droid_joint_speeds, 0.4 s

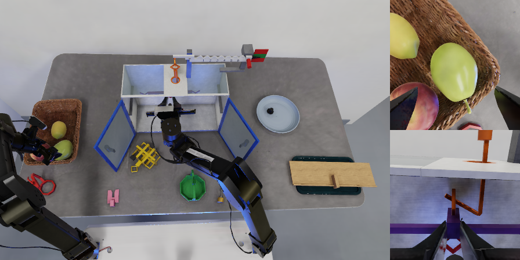R joints 43 123 83 43 42 -4, 509 21 223, 100 3 -1, 3 -100 3, 14. L joints 34 109 92 -68 19 68, 344 463 115, 21 -24 -95, -58 -81 7, 85. Camera 7 -18 1002, 42 -6 -91, -3 -100 5

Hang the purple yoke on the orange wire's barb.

[-0.04, -0.02, -0.13, 0.11, -0.04, 0.00, 1.00, 0.00, 0.00, 0.00, 0.00, 0.00, 0.00, 0.00]
